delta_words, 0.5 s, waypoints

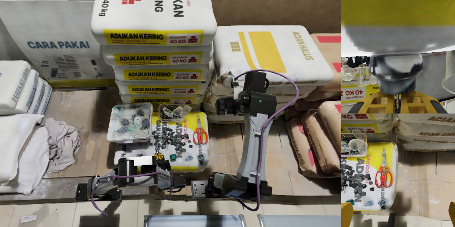R 263 654 392, 0 88 47, 100 -2 3, 93. L -47 994 287, -19 40 90, -98 0 -21, 2. Camera 1036, 2 88 48, 100 -2 0

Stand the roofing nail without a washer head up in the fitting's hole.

R right 0 tipaway 0 L right 3 up 1 tipright 1 close 2
